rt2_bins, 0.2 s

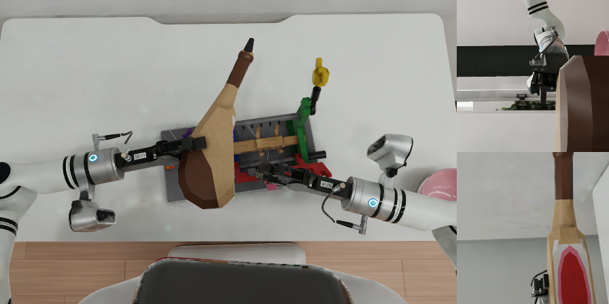R 239 -52 278, 27 96 -1, 0 -1 -100, 57. L 283 63 275, 18 -98 -1, 0 1 -100, 50. Camera 145 3 861, 22 1 -98, -2 -100 -2

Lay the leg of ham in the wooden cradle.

0 128 128 128 128 128 128 0 128 128 128 128 128 128 226
